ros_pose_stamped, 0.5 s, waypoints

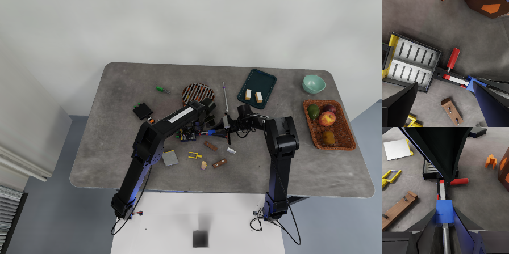R 389 -82 15, -3 86 -51, 100 2 -3, 24. L 376 -7 50, 18 -9 -98, 45 -88 16, 79. Camera -126 47 979, 49 -1 -87, 1 -100 2
right_pose: {position: {x: 0.3890, y: -0.0819, z: 0.0147}, orientation: {x: -0.616, y: -0.615, z: -0.336, w: 0.361}}
right_gripper: {position: 0.0238}
left_pose: {position: {x: 0.3758, y: -0.0071, z: 0.0500}, orientation: {x: 0.966, y: 0.241, z: 0.075, w: 0.065}}
left_gripper: {position: 0.0792}

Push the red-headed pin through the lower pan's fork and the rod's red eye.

right_pose: {position: {x: 0.3881, y: -0.0821, z: 0.0147}, orientation: {x: -0.616, y: -0.614, z: -0.335, w: 0.362}}
right_gripper: {position: 0.0000}
left_pose: {position: {x: 0.3847, y: 0.0059, z: 0.0530}, orientation: {x: 0.896, y: 0.437, z: 0.053, w: 0.057}}
left_gripper: {position: 0.0876}
